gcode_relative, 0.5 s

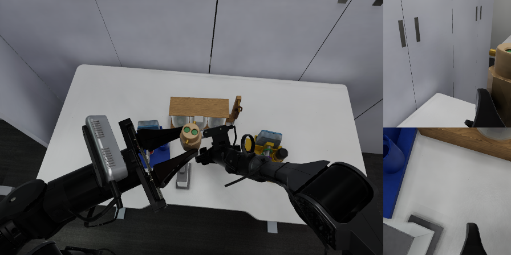R 357 -14 104, 43 31 -85, 39 -91 -14, 52. L 213 46 521, 52 -86 0, -86 -52 -1, 30. Camera 83 24 858, 42 4 -91, 9 -100 0

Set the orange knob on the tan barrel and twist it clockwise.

T1 G91 G1 X-0.2 Y-59.0 Z-30.0 A-6.3 B-1.3 C-13.5 S56.4
T2 G91 G1 X0.0 Y0.0 Z0.0 A0.0 B0.0 C0.0 S0.0
